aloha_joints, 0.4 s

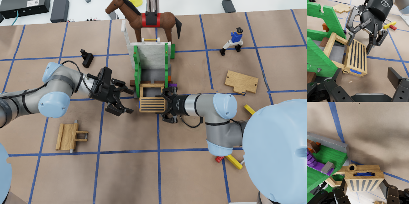R joints 97 -57 130 -195 -50 101, 496 -6 37, 32 68 -65, -91 4 -41, 64. L joints -83 -113 -117 -61 38 101, 493 91 77, -12 -81 -58, -98 0 21, 87. Camera 175 -20 791, 40 4 -91, -2 -100 -5
[-1.449, -1.975, -2.040, -1.060, 0.668, 1.759, 1.00, 1.693, -0.994, 2.275, -3.412, -0.880, 1.761, 0.73]

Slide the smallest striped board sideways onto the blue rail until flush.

[-1.449, -1.975, -2.040, -1.060, 0.668, 1.759, 1.00, 1.700, -0.991, 2.270, -3.416, -0.884, 1.770, 0.28]
